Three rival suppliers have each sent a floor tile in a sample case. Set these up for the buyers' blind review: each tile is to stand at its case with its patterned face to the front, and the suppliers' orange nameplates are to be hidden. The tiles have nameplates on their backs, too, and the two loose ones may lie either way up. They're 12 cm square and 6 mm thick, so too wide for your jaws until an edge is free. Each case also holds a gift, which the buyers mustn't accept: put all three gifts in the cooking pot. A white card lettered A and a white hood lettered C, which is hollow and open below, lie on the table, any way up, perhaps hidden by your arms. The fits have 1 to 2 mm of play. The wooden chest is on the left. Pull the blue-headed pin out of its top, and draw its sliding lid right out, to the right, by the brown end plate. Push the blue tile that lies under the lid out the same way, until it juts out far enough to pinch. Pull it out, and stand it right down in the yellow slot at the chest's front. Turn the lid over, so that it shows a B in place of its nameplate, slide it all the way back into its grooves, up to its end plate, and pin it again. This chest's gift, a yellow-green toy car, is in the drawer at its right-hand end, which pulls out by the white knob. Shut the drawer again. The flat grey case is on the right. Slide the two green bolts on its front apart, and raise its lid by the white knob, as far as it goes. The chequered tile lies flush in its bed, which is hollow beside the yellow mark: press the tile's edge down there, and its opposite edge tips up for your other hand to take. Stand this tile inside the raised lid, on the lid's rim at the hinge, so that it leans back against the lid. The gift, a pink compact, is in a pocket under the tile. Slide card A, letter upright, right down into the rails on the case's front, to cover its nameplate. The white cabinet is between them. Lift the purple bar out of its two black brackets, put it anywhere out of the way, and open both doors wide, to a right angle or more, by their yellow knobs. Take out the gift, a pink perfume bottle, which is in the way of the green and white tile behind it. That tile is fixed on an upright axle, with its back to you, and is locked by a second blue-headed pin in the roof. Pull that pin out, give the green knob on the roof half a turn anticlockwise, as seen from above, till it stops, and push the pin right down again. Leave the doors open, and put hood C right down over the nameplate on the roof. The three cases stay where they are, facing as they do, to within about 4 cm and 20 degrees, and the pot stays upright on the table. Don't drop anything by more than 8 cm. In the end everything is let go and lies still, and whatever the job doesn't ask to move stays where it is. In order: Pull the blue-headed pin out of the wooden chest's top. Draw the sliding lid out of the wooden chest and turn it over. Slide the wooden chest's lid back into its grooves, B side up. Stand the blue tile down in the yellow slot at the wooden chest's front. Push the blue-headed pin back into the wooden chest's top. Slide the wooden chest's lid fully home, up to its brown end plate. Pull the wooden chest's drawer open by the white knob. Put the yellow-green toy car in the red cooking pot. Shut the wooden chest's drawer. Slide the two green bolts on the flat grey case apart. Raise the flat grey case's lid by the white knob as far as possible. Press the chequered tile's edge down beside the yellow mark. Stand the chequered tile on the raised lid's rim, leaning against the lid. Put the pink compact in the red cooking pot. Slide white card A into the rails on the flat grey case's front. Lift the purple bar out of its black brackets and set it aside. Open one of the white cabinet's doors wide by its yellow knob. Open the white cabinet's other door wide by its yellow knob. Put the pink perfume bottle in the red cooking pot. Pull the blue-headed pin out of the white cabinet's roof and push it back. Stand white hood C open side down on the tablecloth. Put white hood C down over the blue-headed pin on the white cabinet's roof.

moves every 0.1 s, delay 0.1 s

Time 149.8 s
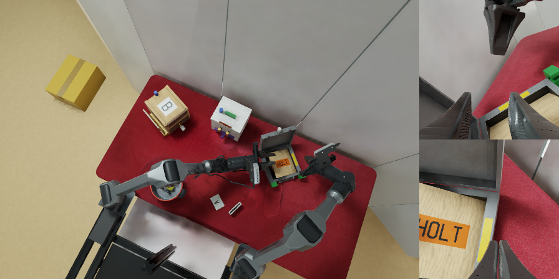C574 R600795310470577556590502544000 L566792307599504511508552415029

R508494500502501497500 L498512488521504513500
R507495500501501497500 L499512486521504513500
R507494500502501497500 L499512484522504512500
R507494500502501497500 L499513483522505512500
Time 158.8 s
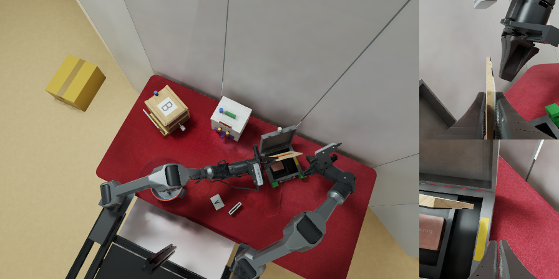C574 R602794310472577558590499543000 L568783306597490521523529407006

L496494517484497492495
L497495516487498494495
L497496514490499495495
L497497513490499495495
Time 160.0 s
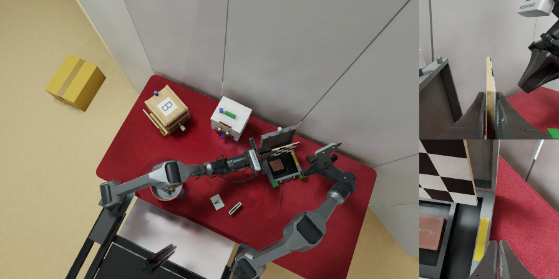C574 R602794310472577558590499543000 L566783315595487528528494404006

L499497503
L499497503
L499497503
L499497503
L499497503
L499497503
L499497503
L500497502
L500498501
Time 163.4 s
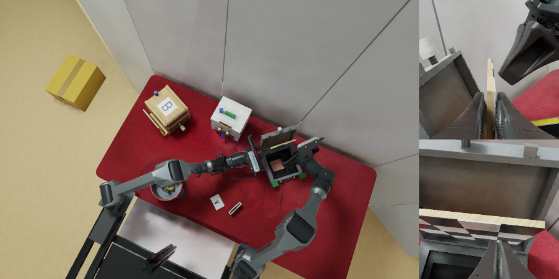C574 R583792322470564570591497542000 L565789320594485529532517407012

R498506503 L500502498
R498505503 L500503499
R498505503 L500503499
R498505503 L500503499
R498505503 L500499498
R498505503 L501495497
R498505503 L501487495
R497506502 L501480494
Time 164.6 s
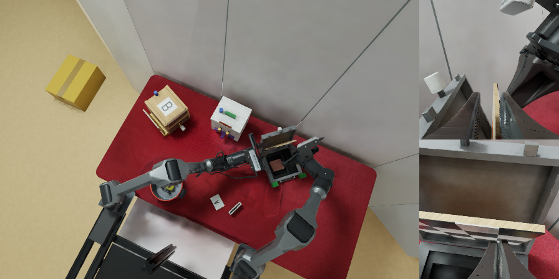C574 R583793322469564570591498542000 L565780320594482529532518407014

R498503504 L486501475499500503500
R497503506 L480497466
R496502509 L474492464500500502500
R495502512 L469489466500500503500
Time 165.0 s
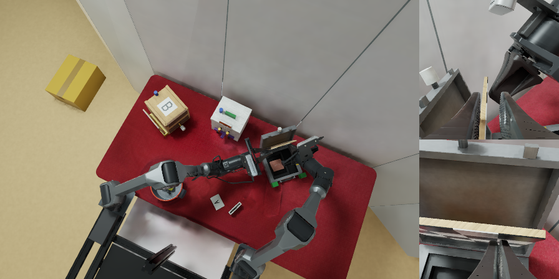C574 R583793323469564570591498541000 L560781313594486530532518407014

R496502509 L478492478
R497503509 L474494490500498507500
R497504509 L467498498499497512500
R498504508 L469500500499497512500
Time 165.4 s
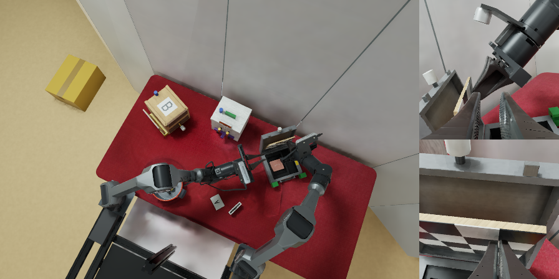C574 R582793327469564571591499541000 L551777307595490531532519407014

R497503508 L468502504498497513500
R497503508 L464505508497496515500
R497503508 L459506510496495517500
R498504506 L470506509497496512500
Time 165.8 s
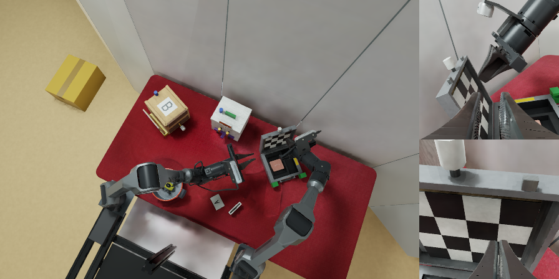C574 R581793330469564571591499541000 L539775308594502534533521408014

R498504504 L469506509497496511500
R499503503 L464506509497496512500
R499503504 L458506510497496514500
R499503503 L467506508497497511500
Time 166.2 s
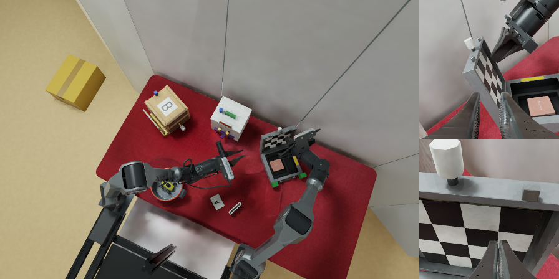C574 R580793331469564570591499541000 L528774311591513539536521409014

R499503501 L467506508497497511500
R499504500 L463506509496496511500
R500504500 L457506510496495512500
R500504500 L467507508496496509500
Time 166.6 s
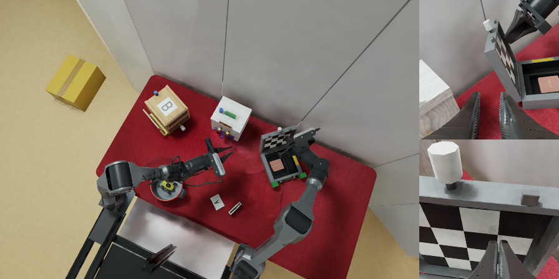C574 R580793332469564570591499541000 L517773315588523543538522410014

R501504497 L466507507496496509500
R502503493 L462507508496496509500
R503504490 L456506509495495510500
R502504490 L466507507496496508500
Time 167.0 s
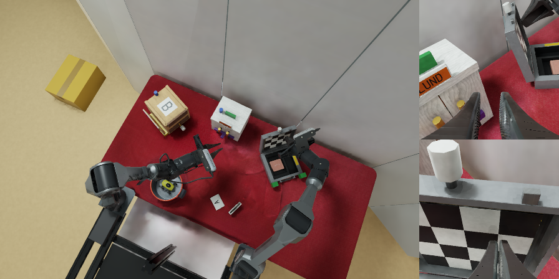C574 R580793332469564570591499541000 L505772318583530547542521412014

R504501486 L466507506495496508500
R506498482500501499500 L462506507495495508500
R506497479 L458506508495494508500
R505497483500502500500 L466507506495496507500
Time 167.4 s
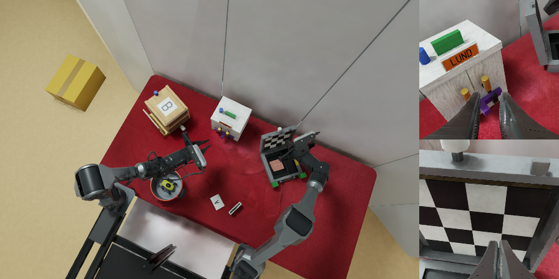C574 R581795327469565569591500541000 L494771322578537551547520414014

R504498488499504500540 L471508504495497506500
R502498491499505500540 L474507503496497505500
R502498493499505501540 L476507502496497504500
R502498494499505501534 L479507501497498504500
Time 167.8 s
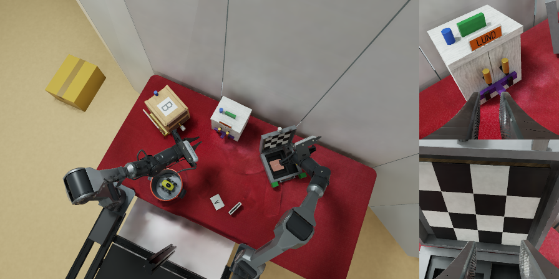C574 R581795323471566569592501539039 L484770324574541554551518416014

R502498495499504501520 L482507500497498504500
R502497496499504501507 L485508499497499504500
R501497496499504501500 L487508499497499504500
R501497496499503501500 L488508499497499504500
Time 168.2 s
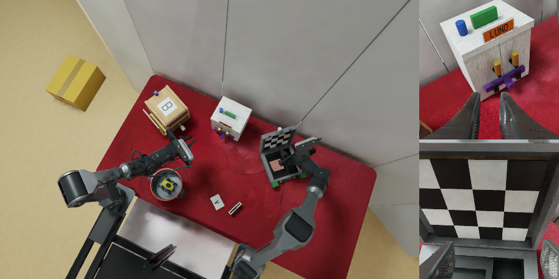C574 R581796322473567569594502535066 L479770326572542555554517417014

R501498496499503500500 L489507498497499504500
R501498496 L488507498497499504500
R501498496 L490508498498500504500
R501498497 L493509497498501503500
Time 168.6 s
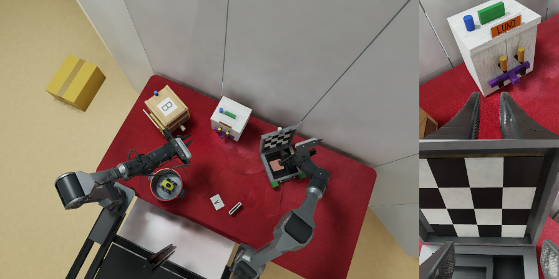C574 R582795322474567569595502532066 L477770327570544557555517419014

R500498497 L496509496498501503500
R500498498 L497508495498501503500
R500498498 L498507495499502503500
R500497498 L498507496499502503500
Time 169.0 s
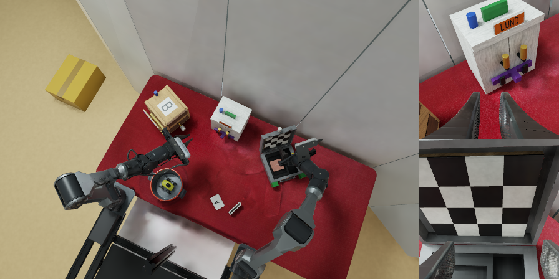C574 R582796322475568569595502532066 L476770327569544557556517419014

R501497498 L498507496498501503500
R501498498 L498507495498502503500
R501498498 L498507495499502503500
R500498498 L498506496499502502500
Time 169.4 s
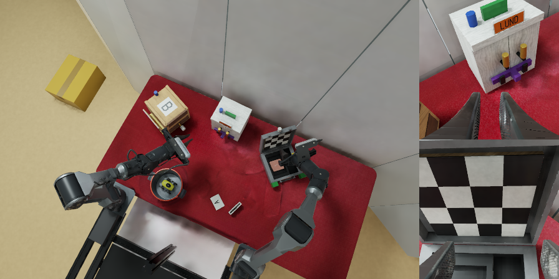C574 R582796322475568569595502532066 L476770327569544557556517419014

R500498498 L498506496
R501498498 L498506496
R501498498 L498507496499501503500
R500497498 L498506496
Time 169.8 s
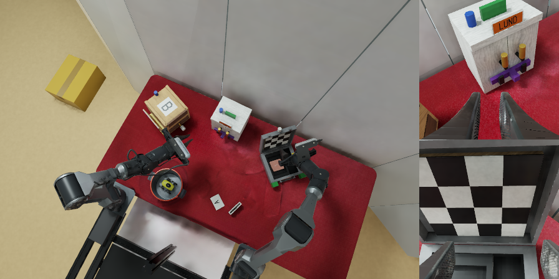C574 R582796322475568569595502532066 L476770327570544556556516418014

R500497498 L498506496
R500498498 L498506497
R501498498 L498506497
R501497497 L498506496
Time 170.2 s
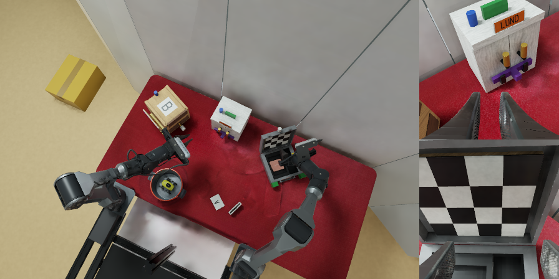C574 R582796322475568569595502532066 L475770327569545557556517419014

R501497497 L498506496
R500498498 L498506496
R499499497498505501500 L483504501497498502500
R498501495496510502500 L469504505496495503500
R498502494495513503500 L459504507494492503500
R497501496496510502500 L468507503495494504500
R497501496496509502500 L467507503494494504500
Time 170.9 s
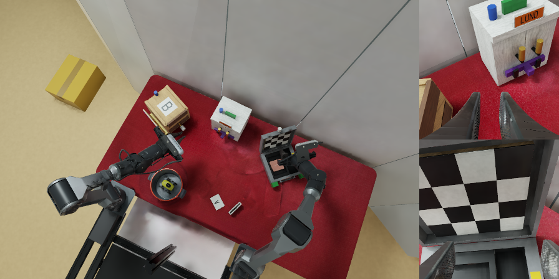C574 R582796320480569569597506521066 L467769330565546561562514423014

R497502495495510502500 L463507505494492503500
R497503494494512502500 L457506506493491502500
R497502495495510501500 L468507503494493502500
R497502494495510501500 L468507502494493502500
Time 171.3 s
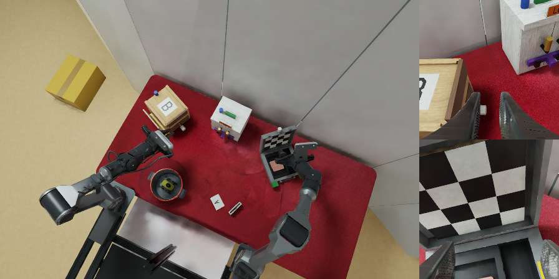C574 R581797319486573567599510509066 L455768333558548566570511430014

R497502494495511501500 L464506504494491502500
R498503494494512502500 L458506505494489502500
R498502495496509501500 L469507502495493502500
R498502495495510501500 L469507502494492502500
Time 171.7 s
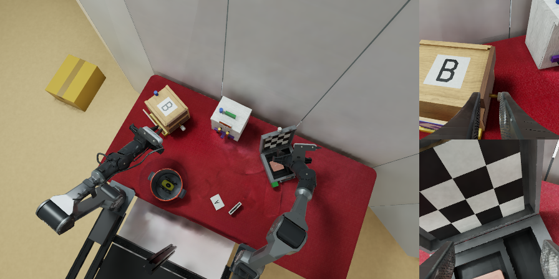C574 R580798318492576564599513496066 L443767337550550571579508439014

R498502494495511501500 L465507503494490501500
R498502494494513502500 L459506505493488501500
R499501495496509500500 L473507501494493501500
R499501494495510501500 L474506501494493500500
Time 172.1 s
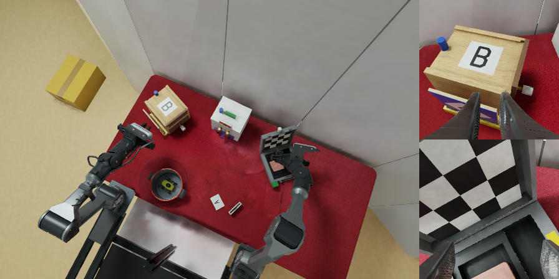C574 R579800317498580560597516483066 L431766340540553575587505450014

R498502494495512501500 L470504503494491499500
R498502494495513501500 L469503503494490499500
R497502494494515502500 L475501502495492499500
R497503493493518502500 L480501501496494499500
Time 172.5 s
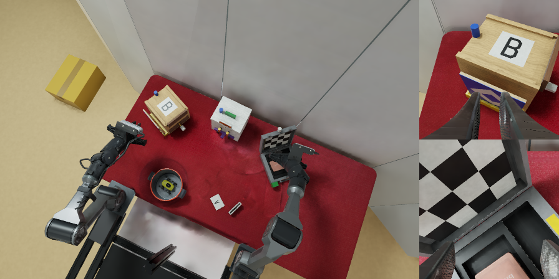C574 R578801315504584555593517468066 L420767342531556577592502462014

R497503492492520503500 L489502499497497499500
R498502493492521503500 L497503498
R498501493492521503500 L502503497
R498502493491521503500 L503503496498502500500
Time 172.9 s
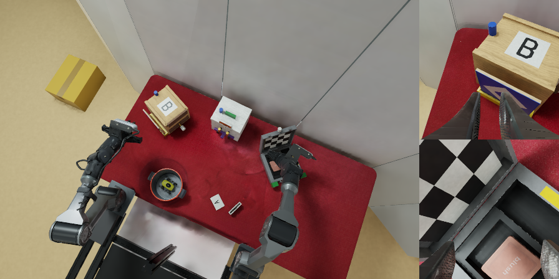C574 R576803313511589545583516446066 L415766343527556578594501467014

R498505492491521503500 L504503496497502501500
R498507491490521504500 L504503496497502501500
R497509490489521504500 L503504496498502501500
R497509490489521504500 L504504496498503501500
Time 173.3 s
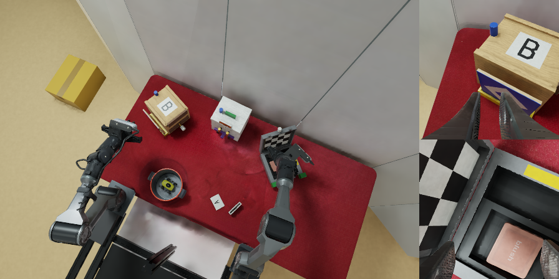C574 R575804311517593533566514427066 L415766343526556578595501468014

R497508490490521504500 L504504496498503500500
R498508491490520503500 L504505495498503500500
R499506492492514502500 L504505495497503500500
R499506492492514502500 L504506495497502500500
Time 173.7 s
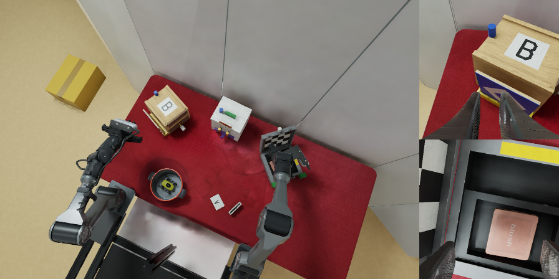C574 R573806309518597519547509412066 L415766343527556578594501467014

R498506492492515502500 L503506495497502500500
R499505494493511501500 L503505496497502501500
R500505493494508500500 L502505496498502501500
R501504494495506500500 L503505496498502501500
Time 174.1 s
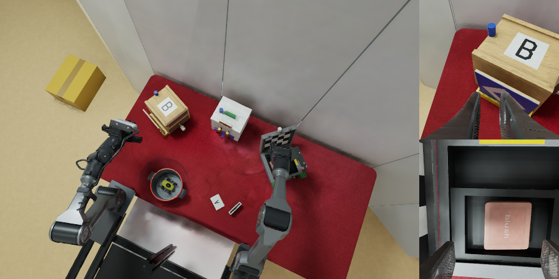C574 R572807307517598510533504406066 L415766343527556578594500467014

R501503495496504499500 L503505496498502501500
R502502497497502499500 L503505496498502501500
R502502498 L503505496498502501500
R502501498 L503504496498503501500
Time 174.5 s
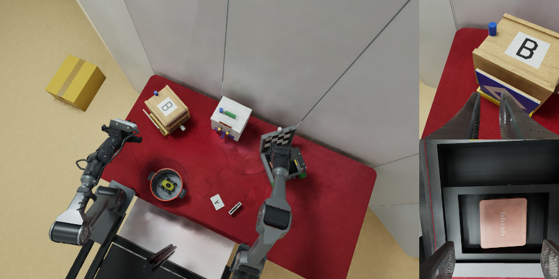C574 R572807307516598507529502404066 L415766343527556578595500468014

R502502498 L503504496498503501500
R502501498 L503504496498503501500
R502501498 L504505496498502500500
R502502498 L503505496
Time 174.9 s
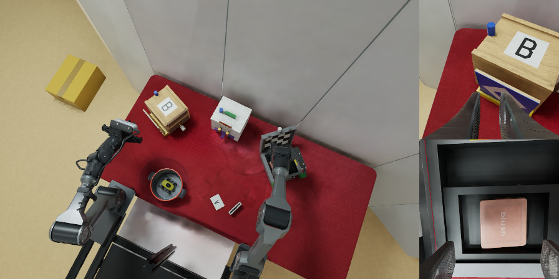C574 R572807307516598507528502404066 L416766343527556578594501466014

R502502498 L503504496
R502502498 L502504496
R502501498 L502505496
R502501498 L502505496
R502501498 L502505497
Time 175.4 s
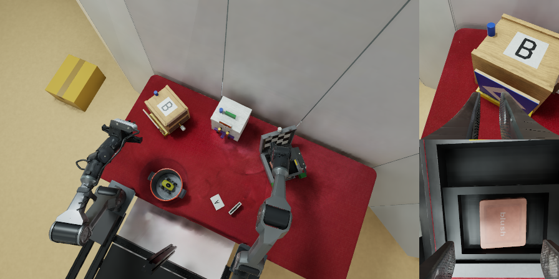C574 R572807307516598507528502404066 L416766343527556578594501467014

R502501498 L502505497
R504508498 L502505496
R505515497498500499500 L502505496
R507525496497500499500 L502505497
R508533495497500499500 L502505496
R508531496 L502505496
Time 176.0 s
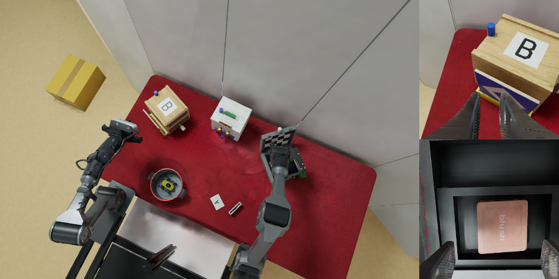C574 R572812306516599505529500404066 L416766343527556578594501467014

R509525496 L502505497
R508517497 L502505496
R507512497 L502505496
R506508497 L502505496
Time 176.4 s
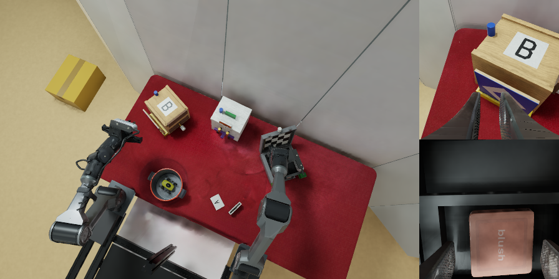C574 R573819306516599504529499404066 L416766343527556578594501467014

R505506496 L502505496
R505504496499500499472 L502505497
R504504496499500499472 L502505496
R504504496499500499486 L502505496
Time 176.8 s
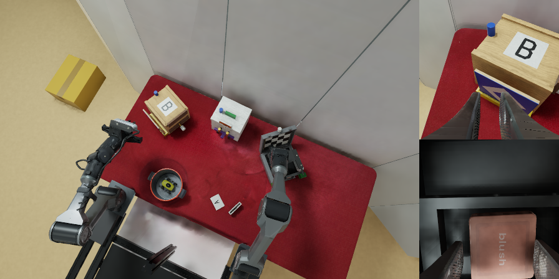C574 R573820306516599504529499404050 L416766343527556578594501467014

R504504496499500499493 L502505497
R504504496499500499493 L502505497
R504504496499500499493 L502505497
R504503496 L502505496
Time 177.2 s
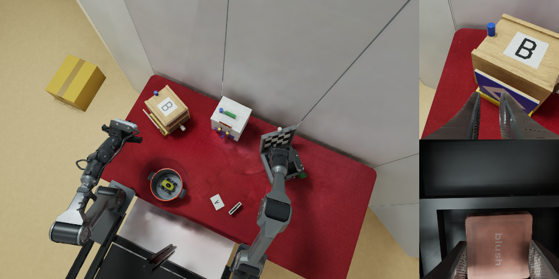C574 R573820306516599504529499404046 L416766343527556578594501467014

R504503496 L502505496
R503498496 L502505497
R503492496 L502505496
R501481496499499499490 L502505496
R498469495499498499490 L502505497
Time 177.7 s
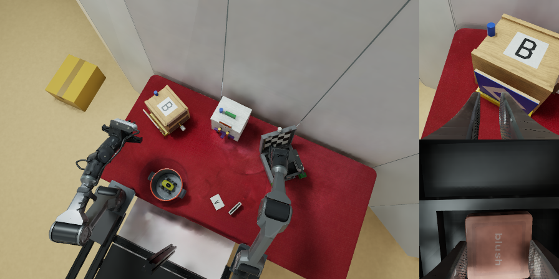C574 R574820306517598504529499404046 L416766343527556578594501467014

R485461494500493499490 L502505496
R473459493501488499490 L502505496
R463466491502484499490 L502505497
R457474488502482499490 L502505497
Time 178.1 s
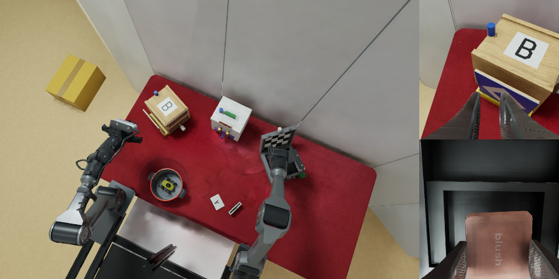C574 R570810303518598505535499406046 L416766343527556578594501467014

R459480488502483499490 L502505496
R461482487503482498490 L502505496
R462482486504481498490 L502505497
R465484487504482498490 L502505497
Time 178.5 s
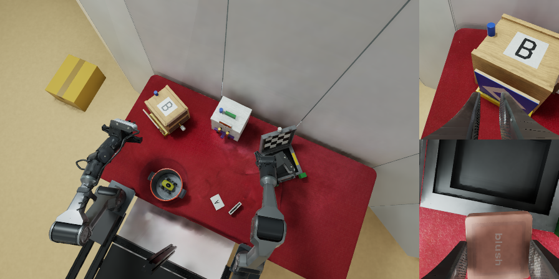C574 R557805297517598508552498414046 L416766343527556578594501467014

R462485492504482499490 L502505496
R459486496504482499490 L502505496
R463488499504484499490 L502505497
R463489505504485499490 L502505497
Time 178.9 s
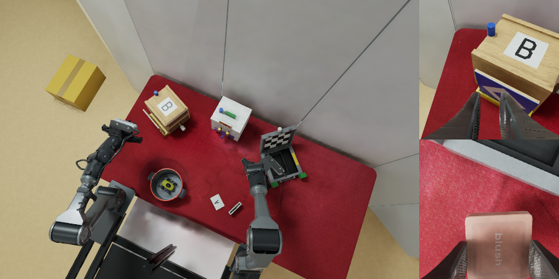C574 R545803293516598514567499425046 L416766343527556578594501467014

R461490511504485499490 L502505496
R457489515503485499490 L502505496
R469490513503489499490 L502505497
R468491513503490499490 L502505497
